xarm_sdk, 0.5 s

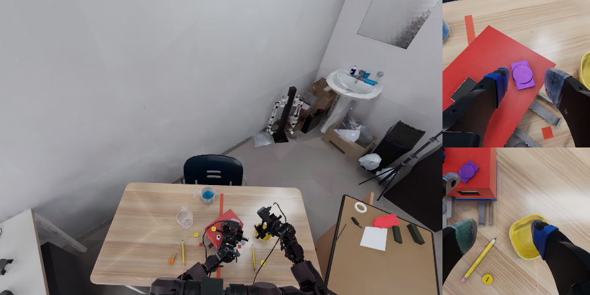R 349 -198 212, 48 42 -77, 66 -75 1, 51. L 358 -78 155, 84 -22 -50, -26 -97 0, 33. Camera -66 -15 1238, 67 3 -74, 5 -100 1
right.set_servo_cartesian([349.5, -197.5, 211.5, 179.5, -39.7, 41.7])
right.set_gripper_position(479)
left.set_servo_cartesian([358.2, -77.7, 154.8, -179.8, -59.9, -15.1])
left.set_gripper_position(314)

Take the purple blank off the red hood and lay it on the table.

right.set_servo_cartesian([349.7, -197.8, 211.4, 179.4, -39.7, 41.7])
right.set_gripper_position(472)
left.set_servo_cartesian([375.0, -79.9, 126.7, -180.8, -60.1, -13.9])
left.set_gripper_position(262)
